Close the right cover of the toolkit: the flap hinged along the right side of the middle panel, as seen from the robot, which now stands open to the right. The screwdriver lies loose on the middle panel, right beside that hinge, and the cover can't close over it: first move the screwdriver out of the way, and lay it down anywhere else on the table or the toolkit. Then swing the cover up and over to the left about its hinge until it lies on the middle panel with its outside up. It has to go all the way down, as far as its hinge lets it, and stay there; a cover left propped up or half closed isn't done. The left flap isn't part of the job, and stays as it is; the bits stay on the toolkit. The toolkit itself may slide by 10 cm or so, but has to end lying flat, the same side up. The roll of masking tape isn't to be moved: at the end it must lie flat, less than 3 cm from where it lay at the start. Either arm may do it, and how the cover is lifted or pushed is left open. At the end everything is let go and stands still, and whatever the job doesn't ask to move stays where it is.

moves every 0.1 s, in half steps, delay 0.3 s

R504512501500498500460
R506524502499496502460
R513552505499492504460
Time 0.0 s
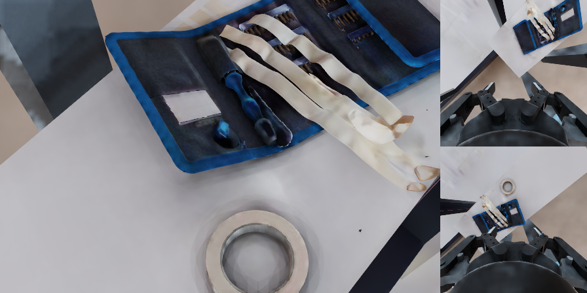C563 R487547333501600498401501489085 L570546426501600499401501489085

R517572506501490504468
R526606510500486506482
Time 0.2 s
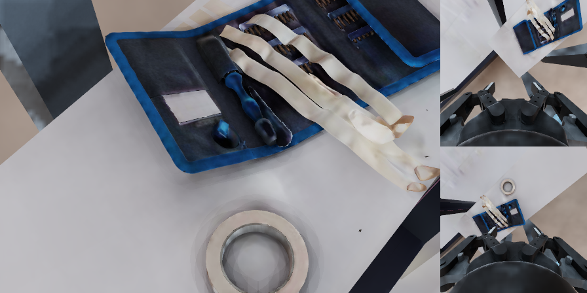C563 R487548333501600498401501488076 L570546426501600499401501489085

R531624509500484506493
R534640512499482508500
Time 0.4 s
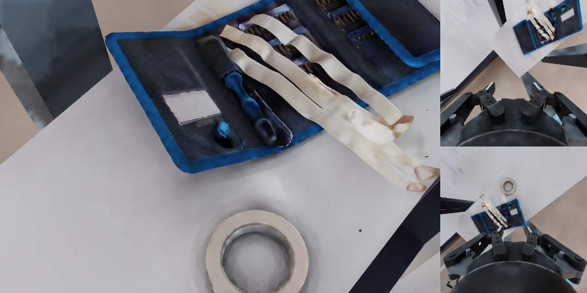C563 R488552333500600497401500485049 L570546426501600499401501489085

R534642512501482509500
R534644512501480509500
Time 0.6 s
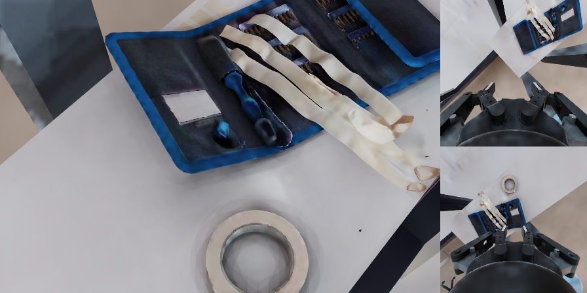C563 R491561334499600497402498481036 L570546426501600499401501489085

R534644512501480509500
R534642512499480508500
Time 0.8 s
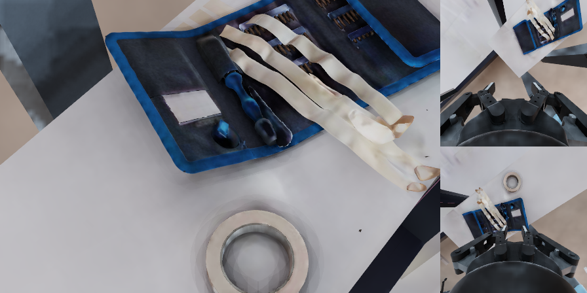C563 R494574334497600496403496476036 L570546426501600499401501489085

R533642514498480510500
R529630513499482508500
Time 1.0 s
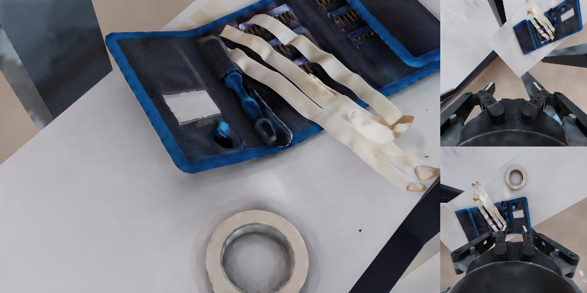C563 R498587335495600496405494470036 L570546426501600499401501489085

R527618514499484508500
R519592511500488506500
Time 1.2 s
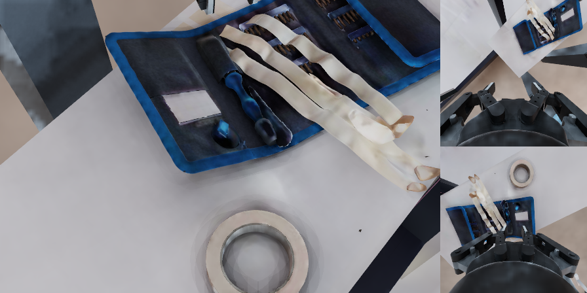C563 R501599336493600495407491464036 L570546426501600499401501489085

R516576510500490506500
R508552507501494504500
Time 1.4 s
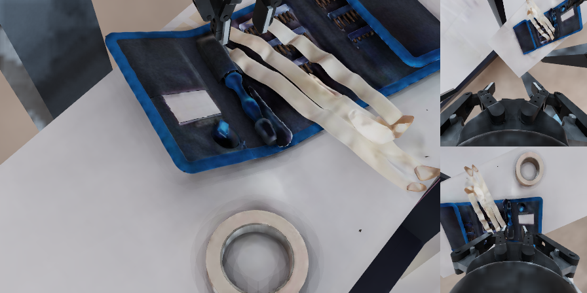C563 R504611337491599494410489459036 L570546426501600499401501489085

R506540507501494503500
R501522504
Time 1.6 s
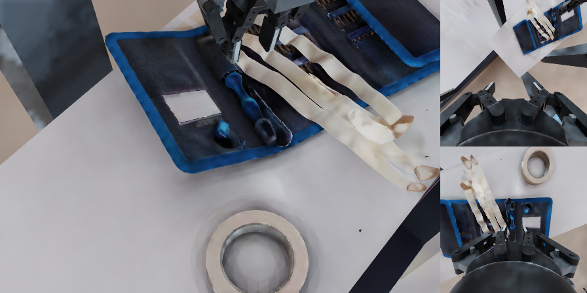C563 R506619337489599493411487456036 L570546426501600499401501489085

R499512504
R496504505
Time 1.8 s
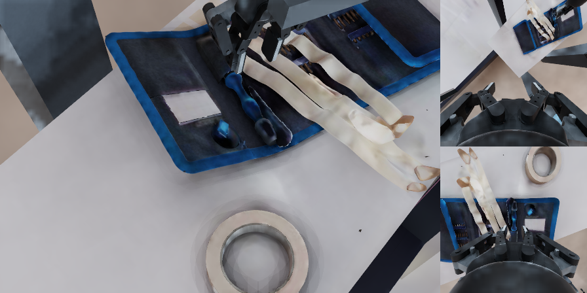C563 R507623338488599493412486454036 L570546426501600499401501489085

R496502505
R496502505
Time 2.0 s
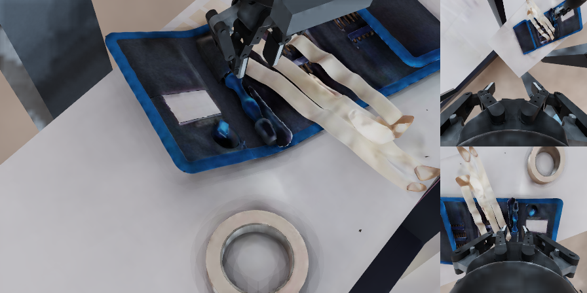C563 R508625338488599493413486453036 L570546426501600499401501489085

R497502503
R497502503
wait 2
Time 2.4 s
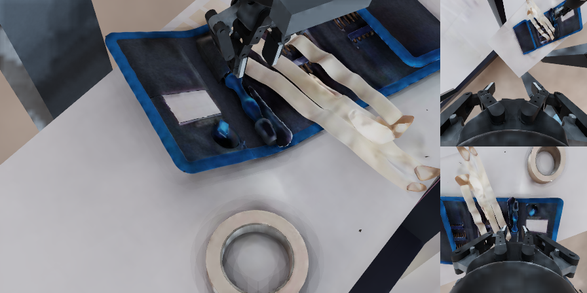C563 R508625338488599493413486453036 L570546426501600499401501489085

hold
hold
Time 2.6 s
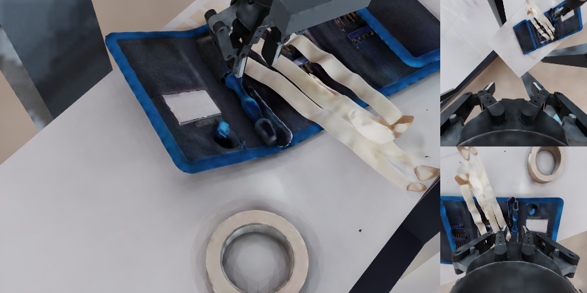C563 R507625338488599493413486453036 L570546426501600499401501489085

R499508496
R501518492
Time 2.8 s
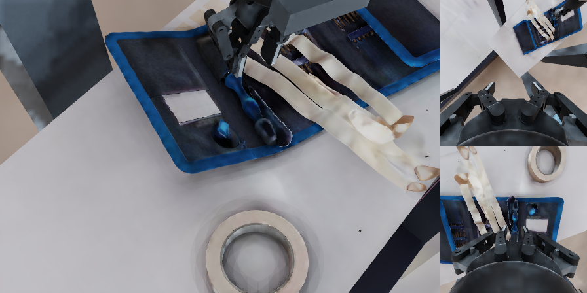C563 R507625338488599493413486453036 L570546426501600499401501489085

R502538484
R501550479
R499554480
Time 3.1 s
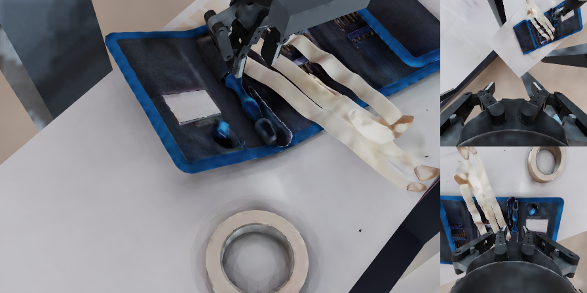C563 R507626338488599493413486453036 L570546426501600499401501489085

R497548484
R497540490
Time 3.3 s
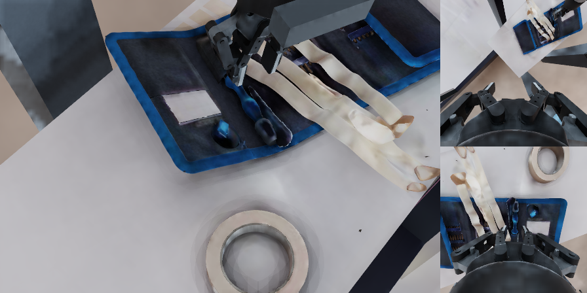C563 R508630337488599493413486453036 L570546426501600499401501489085

R496534494
R497524497
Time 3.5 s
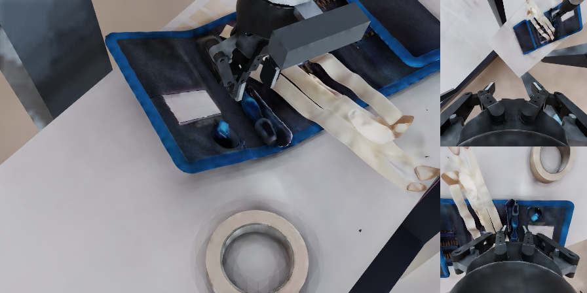C563 R508634335488599493413486453036 L570546426501600499401501489085

R497516497
R499508497
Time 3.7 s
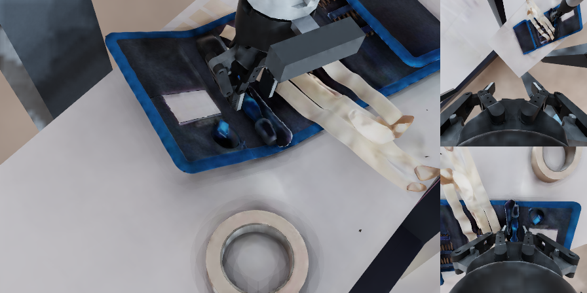C563 R507638334488599493413486453036 L570546426501600499401501489085

R499504497
hold
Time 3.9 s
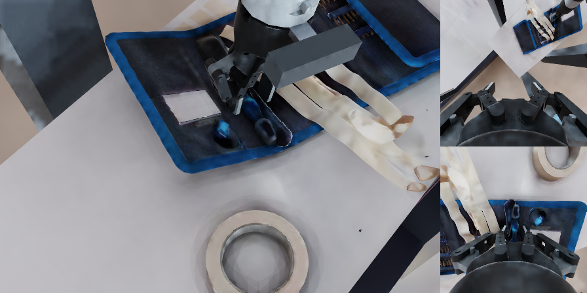C563 R507640334488599493413486453036 L570546426501600499401501489085

hold
hold
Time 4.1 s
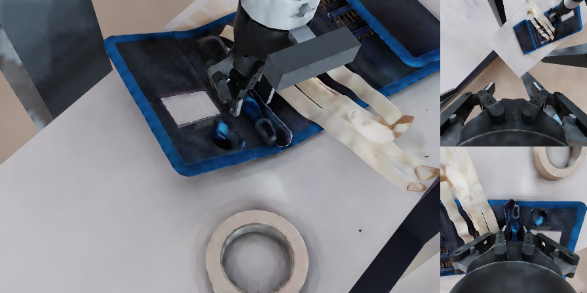C563 R507640334488599493413486452036 L570546426501600499401501489085

hold
R501500498500500500464
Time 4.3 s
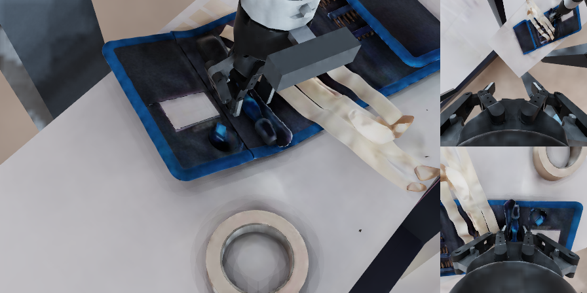C563 R507641334488599493413486453036 L570546426501600499401501489085

R501500498500500500464
R501500498500500500465
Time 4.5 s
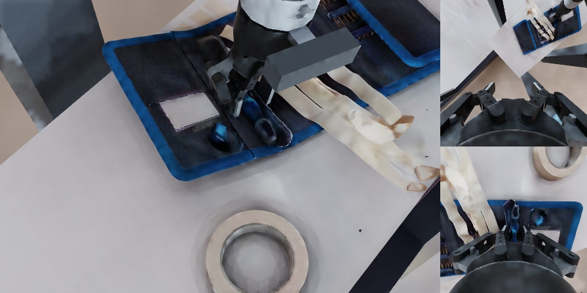C563 R507641334488599493413486453036 L570546426501600499401501489085

R501500498500500500480
R501500498500500500483
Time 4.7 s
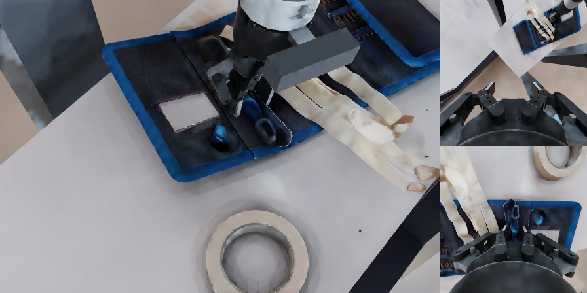C563 R507641334488599493413486453027 L570546426501600499401501489085

R500500500500500500483
R500500500500500500483
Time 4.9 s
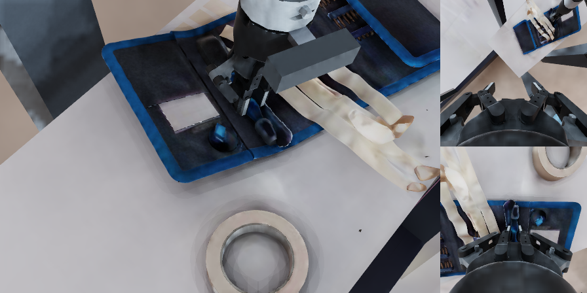C563 R507641334488599493413486453017 L570546426501600499401501489085

R500492500
R500484500
R499462497
R498448495
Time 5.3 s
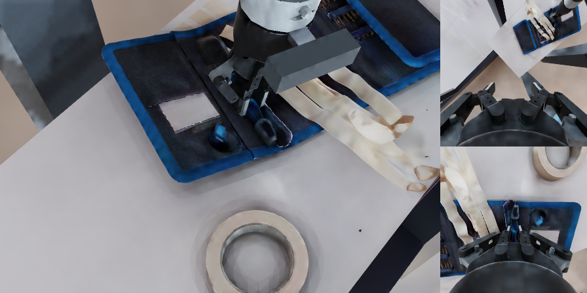C563 R507641334488599493413486453017 L570546426501600499401501489085

R478432479501500496490
R458430463502500494490
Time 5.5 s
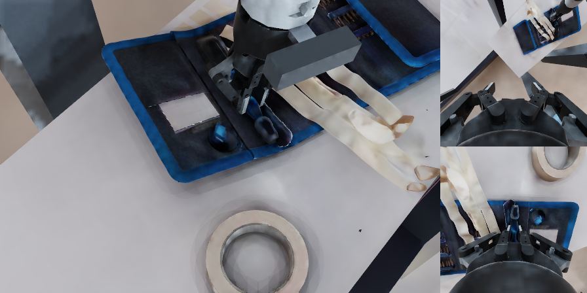C563 R507639334488599494413486453017 L570546426501600499401501489085

R435428444503500491490
R427430437506500489490
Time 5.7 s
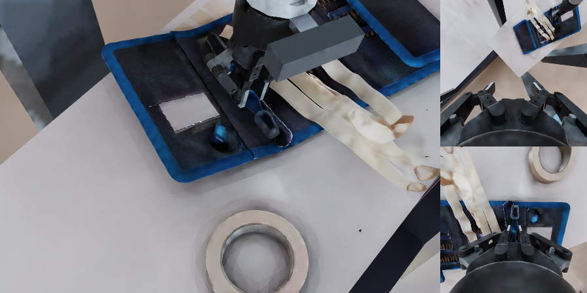C563 R506634333488599494413486453017 L570546426501600499401501489085

R415442429506500489490
R412454425505500491490
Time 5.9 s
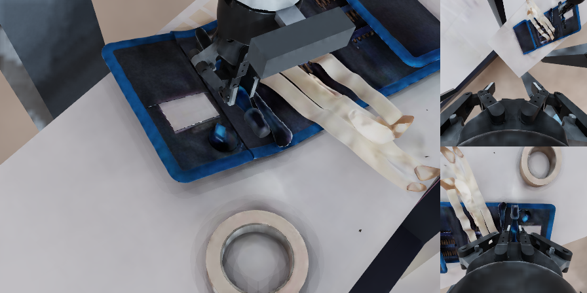C563 R502628329490599495413488452017 L570546426501600499401501489085

R410476425503500492490
R412490427503500492490
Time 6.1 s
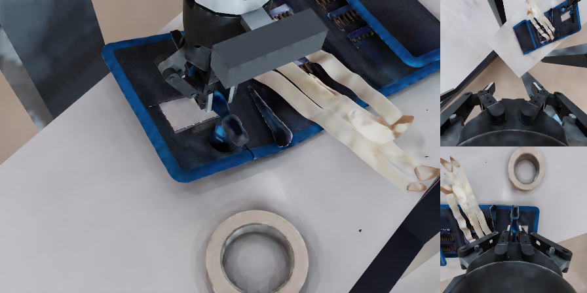C563 R495622323493600496412492452017 L570546426501600499401501489085

R420512434503500492490
R426524439502500494490
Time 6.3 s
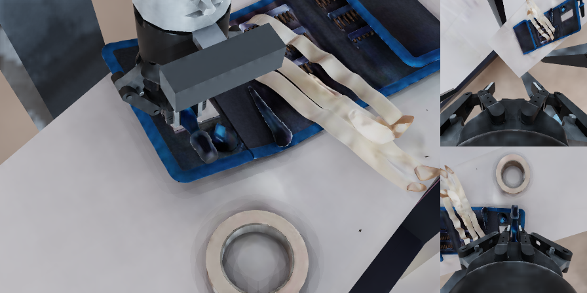C563 R487618316495600498412495452017 L570546426501600499401501489085

R449548458
R466562471
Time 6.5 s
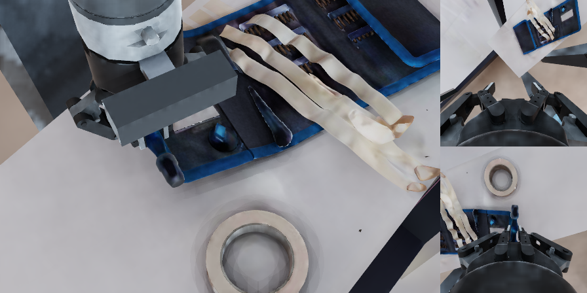C563 R479618310498600499412497452017 L570546426501600499401501489085

R487570489
R494566493
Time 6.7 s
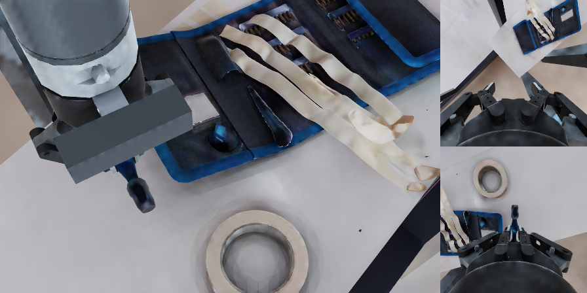C563 R472620304499600499412499452017 L570546426501600499401501489085

R499556502
R501550503
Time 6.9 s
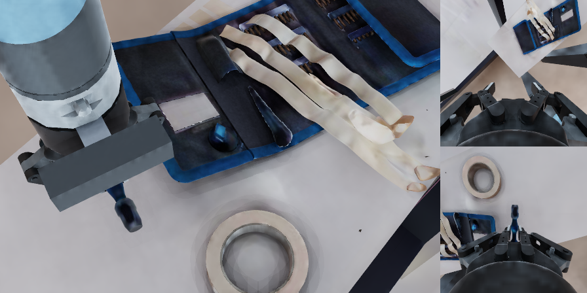C563 R469626302499600499412499452017 L570546426501600499401501489085

R501538503
R502534501
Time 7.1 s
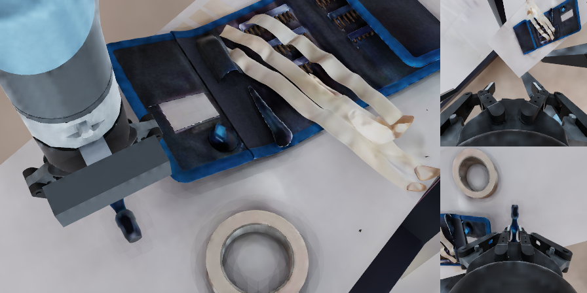C563 R469632301499600499412499452017 L570546426501600499401501489085

R502522501
R501516503
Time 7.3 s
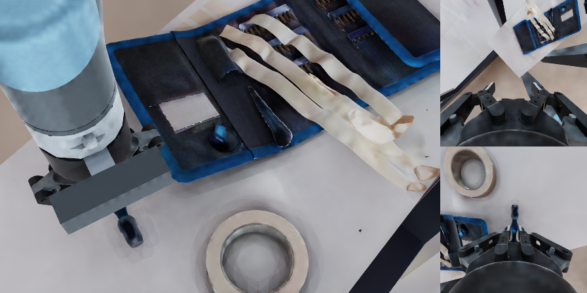C563 R469636301499600499412499452017 L570546426501600499401501489085

R501506503
R501502503
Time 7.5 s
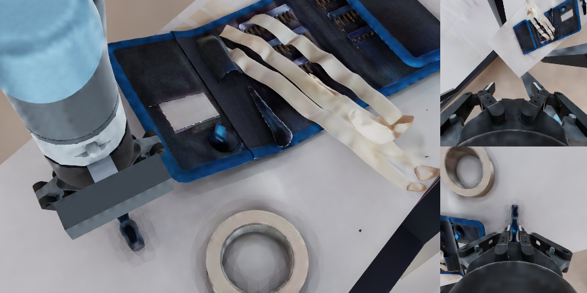C563 R469639301499600499412499452017 L570546426501600499401501489085

hold
hold
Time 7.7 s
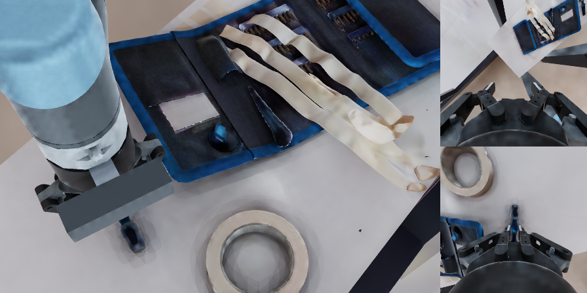C563 R469640301499600499412499452017 L570546426501600499401501489085

hold
hold
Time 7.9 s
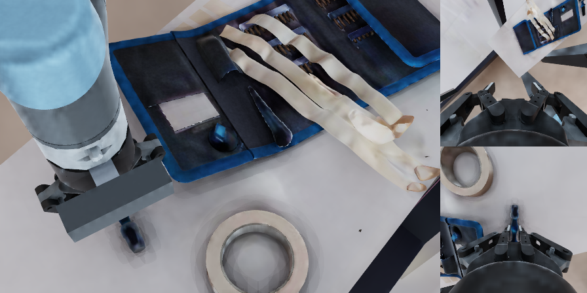C563 R469640301499600499412499452017 L570546426501600499401501489085

hold
R502500501501500498538
R502498501501500498538
R500496500501500498538
R500496500500500500528
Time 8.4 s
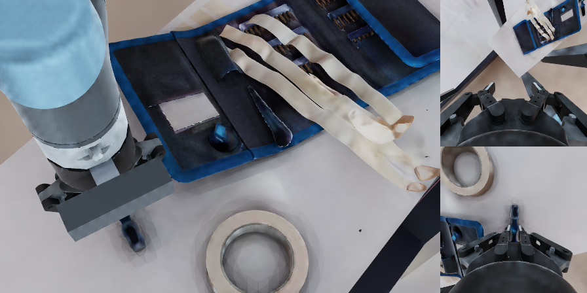C563 R469640302500600499412499452017 L570546426501600499401501489085

R500490500502500501516
R500484500502500501505
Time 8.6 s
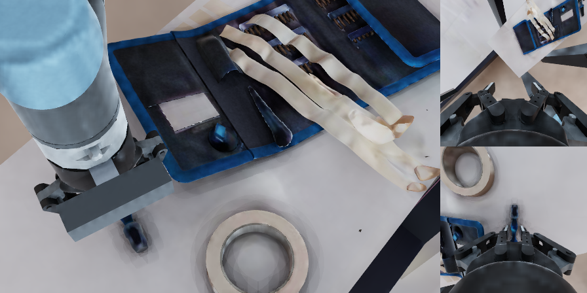C563 R469640302500600500412500452033 L570546426501600499401501489085

R499466504505500493500
R499456508507500486500
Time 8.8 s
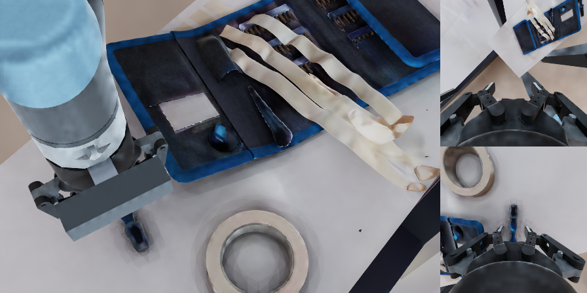C563 R469640302500600500412500452052 L570546426501600499401501489085

R500450517515500471500
R503456522521500461500
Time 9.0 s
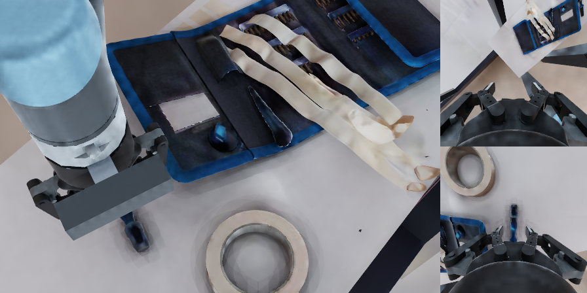C563 R469638302500600501412501452055 L570546426501600499401501489085

R511462534526500452500
R521466542527500448500
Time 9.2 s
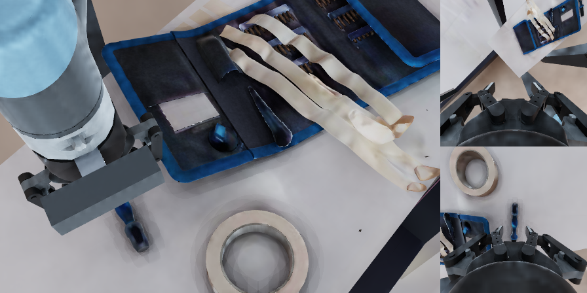C563 R469634303506600504412507452055 L570546426501600499401501489085

R547480553523500455500
R566494558518500462500
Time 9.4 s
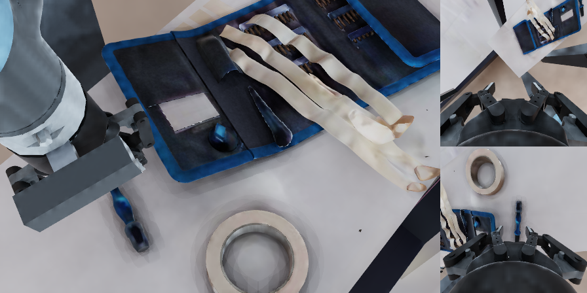C563 R469630305519598511414522453055 L570546426501600499401501489085

R577504558511500481500
R574504548505500491500
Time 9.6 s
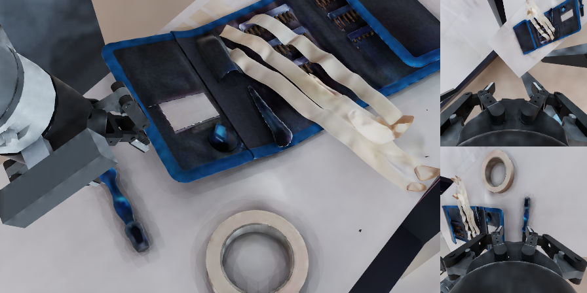C563 R472627310534592519419539456055 L570546426501600499401501489085

R570490541498500506500
R565474537494500511500
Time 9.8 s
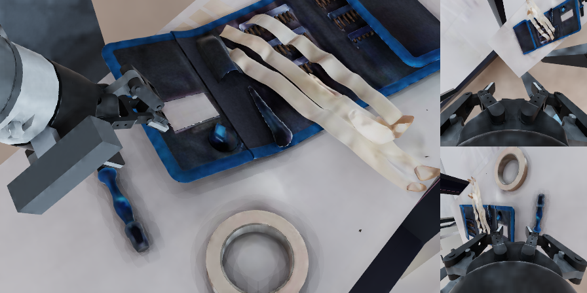C563 R478627315544587524424550458055 L570546426501600499401501489085

R563456536491500518500
R562452535488500521500
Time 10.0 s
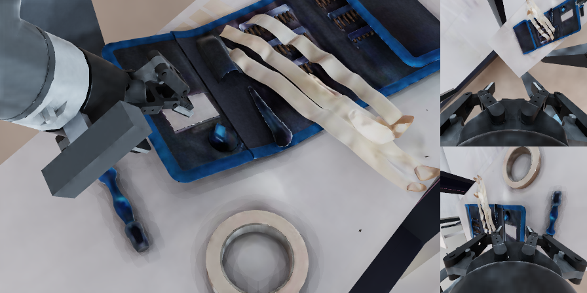C563 R485627319545586524425551459055 L570546426501600499401501489085

R567456537487500525500
R572466537487500525500
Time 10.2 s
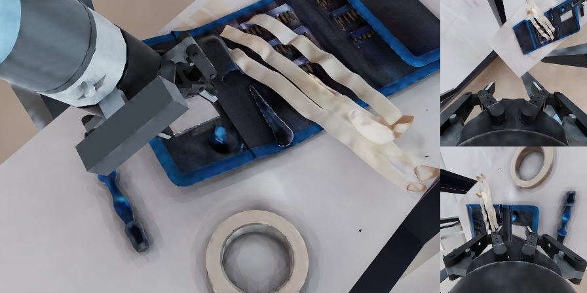C563 R491624322541588523423547458055 L570546426501600499401501489085

R577480539487500523500
R577490539489500519500
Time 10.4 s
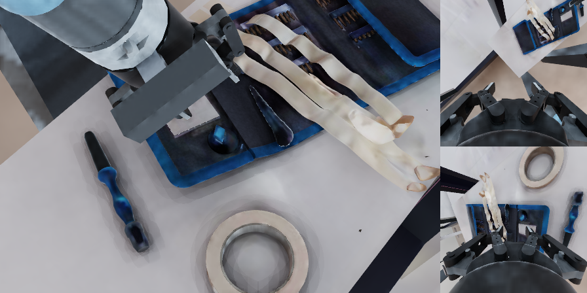C563 R496620326535592519420540456055 L570546426501600499401501489085

R577504541491500512500
R577514539
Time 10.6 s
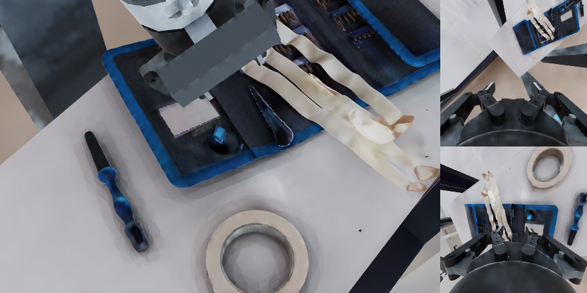C563 R503617330528595516417532455055 L570546426501600499401501489085

R574534538
R570544534
